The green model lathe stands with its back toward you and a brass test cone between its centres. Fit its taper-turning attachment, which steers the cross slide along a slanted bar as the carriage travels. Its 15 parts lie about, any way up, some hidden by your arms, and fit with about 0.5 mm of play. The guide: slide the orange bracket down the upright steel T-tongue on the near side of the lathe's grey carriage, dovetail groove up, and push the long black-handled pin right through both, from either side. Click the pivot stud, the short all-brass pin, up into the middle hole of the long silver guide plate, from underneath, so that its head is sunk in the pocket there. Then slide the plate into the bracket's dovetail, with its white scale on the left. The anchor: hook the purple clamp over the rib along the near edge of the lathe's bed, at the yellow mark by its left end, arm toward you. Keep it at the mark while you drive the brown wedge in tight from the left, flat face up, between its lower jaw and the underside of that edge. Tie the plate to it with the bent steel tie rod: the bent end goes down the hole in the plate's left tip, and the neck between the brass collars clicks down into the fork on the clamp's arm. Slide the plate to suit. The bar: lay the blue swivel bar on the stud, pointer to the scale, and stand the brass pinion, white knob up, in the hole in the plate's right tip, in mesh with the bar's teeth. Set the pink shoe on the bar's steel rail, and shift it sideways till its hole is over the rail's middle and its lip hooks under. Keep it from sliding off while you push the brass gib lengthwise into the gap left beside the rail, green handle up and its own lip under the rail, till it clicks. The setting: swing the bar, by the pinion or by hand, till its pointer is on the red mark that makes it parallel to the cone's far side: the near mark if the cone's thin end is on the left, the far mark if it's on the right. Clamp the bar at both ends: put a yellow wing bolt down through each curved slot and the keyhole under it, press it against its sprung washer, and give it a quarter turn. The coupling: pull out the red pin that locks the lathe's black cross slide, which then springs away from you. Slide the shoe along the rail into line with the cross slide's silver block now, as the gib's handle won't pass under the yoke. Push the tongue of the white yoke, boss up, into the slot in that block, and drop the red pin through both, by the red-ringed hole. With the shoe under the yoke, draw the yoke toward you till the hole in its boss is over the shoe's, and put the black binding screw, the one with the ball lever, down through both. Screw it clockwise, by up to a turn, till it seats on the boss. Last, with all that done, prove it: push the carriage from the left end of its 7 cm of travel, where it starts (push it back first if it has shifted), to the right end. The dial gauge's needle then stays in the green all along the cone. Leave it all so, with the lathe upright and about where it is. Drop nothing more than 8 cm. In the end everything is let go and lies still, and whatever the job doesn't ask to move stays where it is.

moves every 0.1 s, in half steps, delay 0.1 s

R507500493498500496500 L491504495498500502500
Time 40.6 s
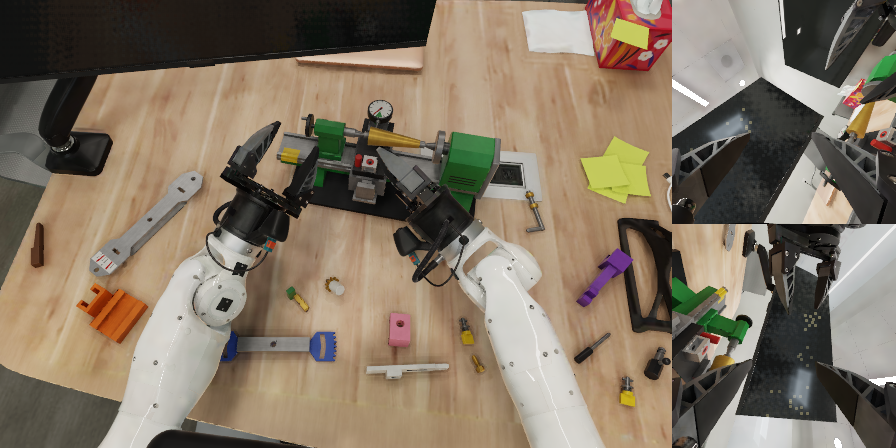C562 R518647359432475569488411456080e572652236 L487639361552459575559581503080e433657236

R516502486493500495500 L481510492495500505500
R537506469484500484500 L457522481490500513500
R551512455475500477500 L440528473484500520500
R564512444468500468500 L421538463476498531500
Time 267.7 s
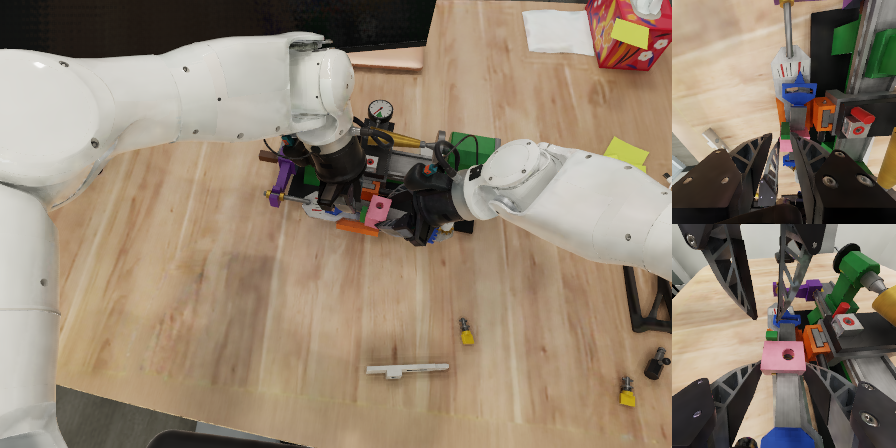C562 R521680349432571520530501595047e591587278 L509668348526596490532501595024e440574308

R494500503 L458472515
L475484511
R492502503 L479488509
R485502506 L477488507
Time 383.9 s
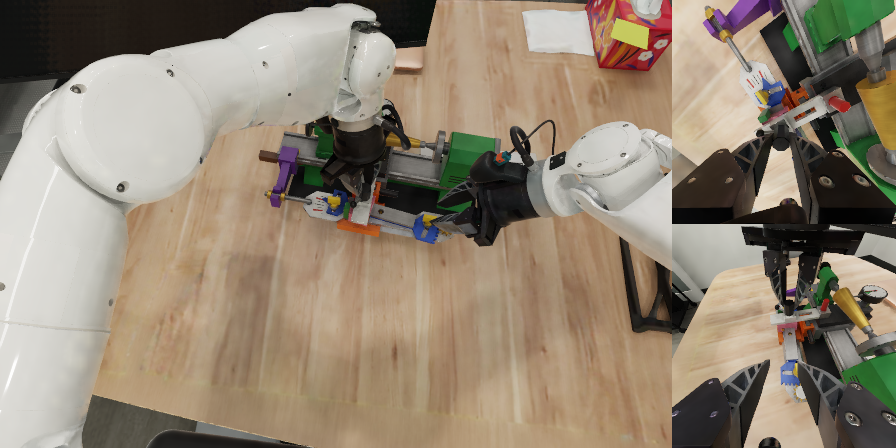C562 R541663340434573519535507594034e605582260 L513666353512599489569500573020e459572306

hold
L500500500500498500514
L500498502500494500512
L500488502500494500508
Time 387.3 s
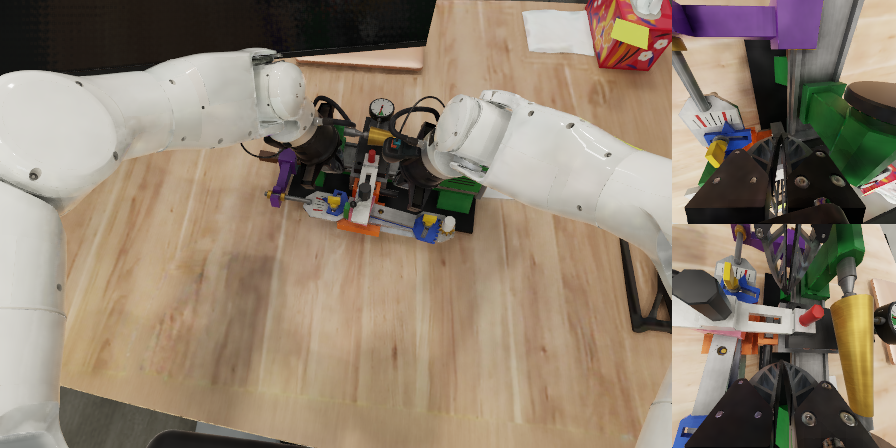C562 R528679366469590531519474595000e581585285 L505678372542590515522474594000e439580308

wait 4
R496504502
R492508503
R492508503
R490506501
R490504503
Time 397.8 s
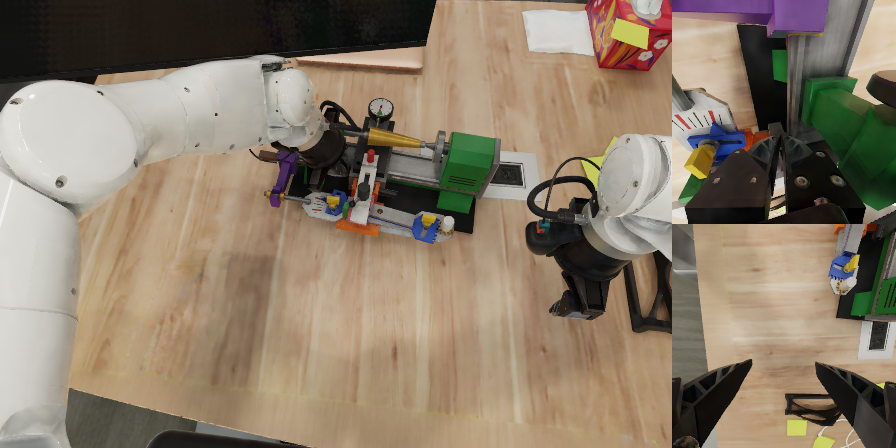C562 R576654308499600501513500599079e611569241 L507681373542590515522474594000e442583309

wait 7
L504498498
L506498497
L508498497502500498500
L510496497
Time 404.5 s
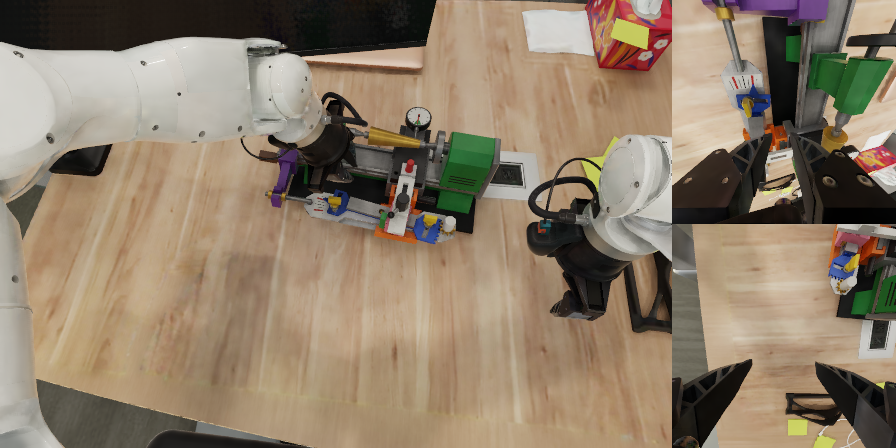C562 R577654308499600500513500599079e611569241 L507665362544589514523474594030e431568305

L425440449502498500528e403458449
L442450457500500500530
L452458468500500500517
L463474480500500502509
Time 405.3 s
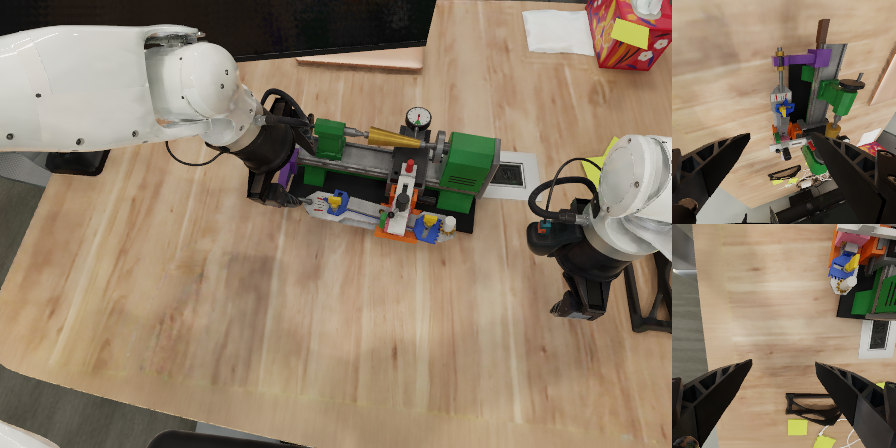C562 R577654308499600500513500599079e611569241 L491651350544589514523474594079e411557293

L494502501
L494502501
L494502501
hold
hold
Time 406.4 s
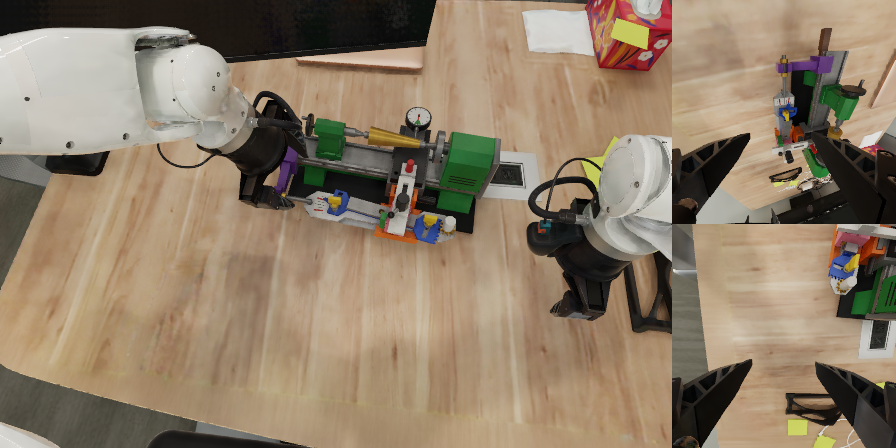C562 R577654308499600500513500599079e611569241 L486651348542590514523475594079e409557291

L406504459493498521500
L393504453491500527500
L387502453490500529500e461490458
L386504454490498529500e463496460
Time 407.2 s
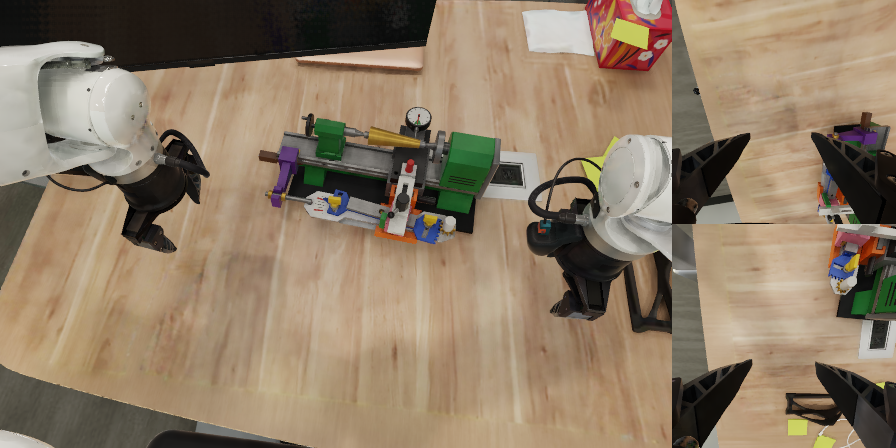C562 R577654308499600500513500599079e611569241 L444654330507600502528497596079e396552276

L453502480497500506500
L474500487
L489498495
L498500496
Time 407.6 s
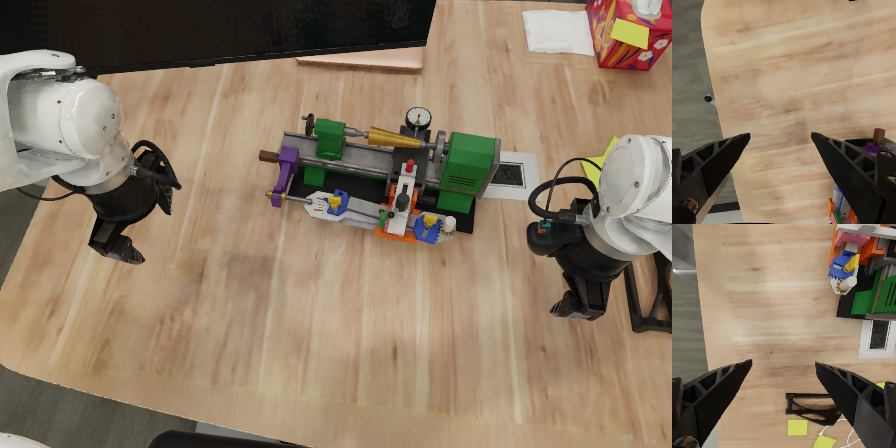C562 R577654308499600500513500599079e611569241 L435654327502600500528500596079e393552272

hold
hold
hold
hold
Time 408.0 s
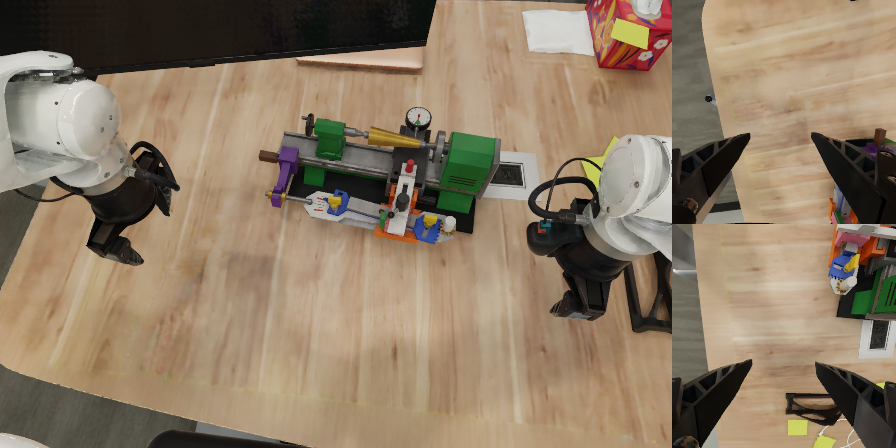C562 R577654308499600500513500599079e611569241 L435654326502600500528500596079e393552272

hold
hold
hold
hold
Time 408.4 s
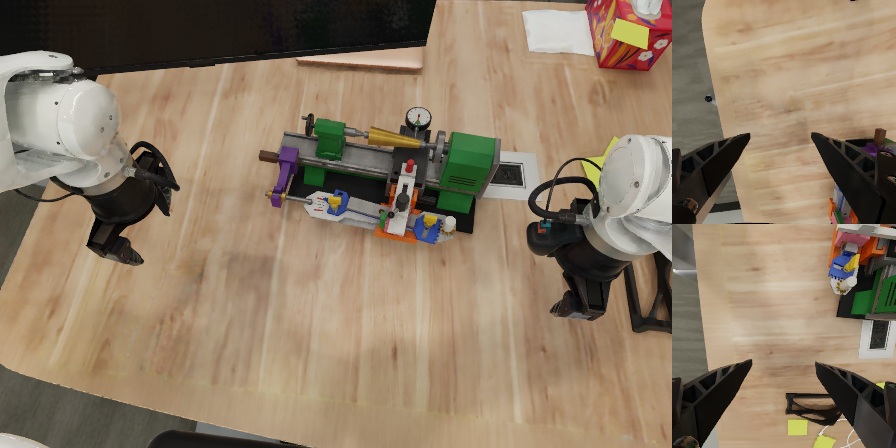C562 R577654308499600500513500599079e611569241 L435654326502600500528500596079e393552272

hold
hold
hold
hold
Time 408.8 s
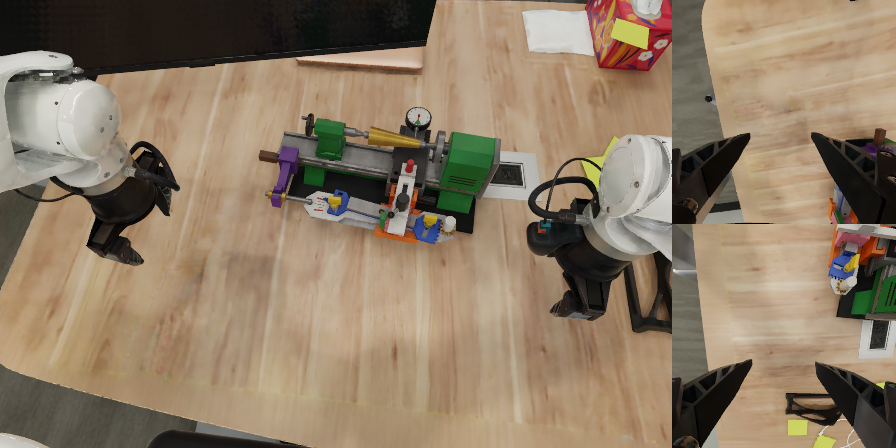C562 R577654308499600500513500599079e611569241 L435654326502600500528500596079e393552272

hold
hold
hold
hold
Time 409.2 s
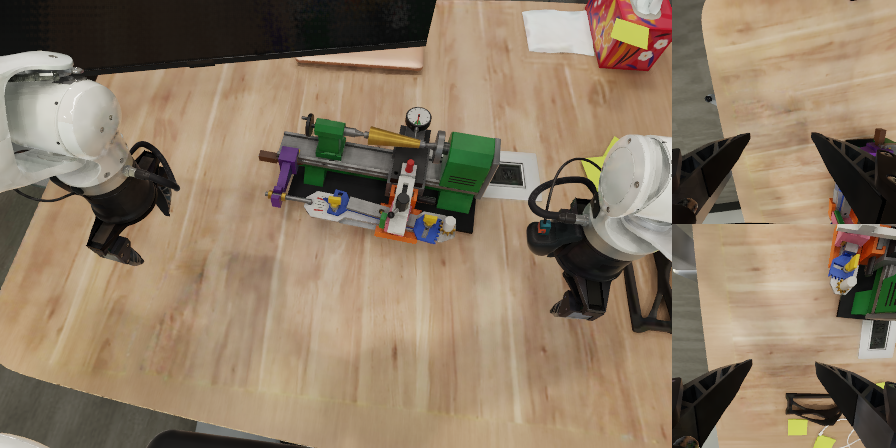C562 R577654308499600500513500599079e611569241 L435654326502600500528500596079e393552272

done
